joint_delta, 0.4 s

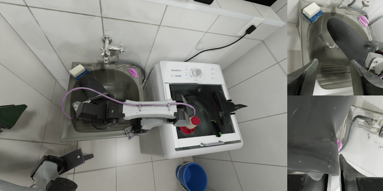R joints 64 65 50 -43 45 -35, 220 -82 196, 80 1 -60, 60 -8 79, 10. L joints 41 54 68 -67 72 25, 214 207 330, 76 -60 -25, -46 -77 45, 50. Camera -50 -39 783, 29 -36 -89, -43 -88 22

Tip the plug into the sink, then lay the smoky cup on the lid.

R410438352913416242490 L500500500500500500501
